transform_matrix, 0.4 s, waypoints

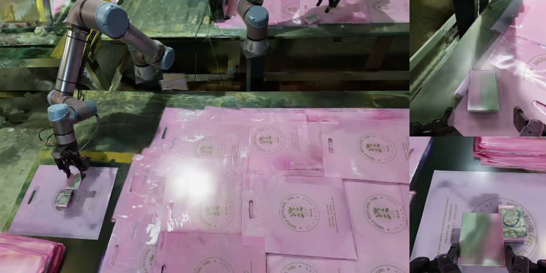R 654 -689 85, 46 -15 -87, -30 -95 1, 61. L -143 787 66, 9 -48 -87, -98 -18 0, 80. Camera 1352 -143 1147, -58 3 -82, 20 97 -11
right matrix: 0.833 -0.300 0.464 0.654 -0.257 -0.954 -0.155 -0.689 0.489 0.010 -0.872 0.085; gripper: 0.061
left matrix: 0.153 -0.984 0.086 -0.143 -0.861 -0.176 -0.478 0.787 0.485 -0.001 -0.874 0.066; gripper: 0.080

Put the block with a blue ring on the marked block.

right matrix: 0.834 -0.300 0.464 0.680 -0.258 -0.954 -0.152 -0.771 0.488 0.007 -0.873 0.049; gripper: 0.021
left matrix: 0.162 -0.983 0.091 -0.139 -0.858 -0.186 -0.479 0.761 0.488 -0.001 -0.873 0.019
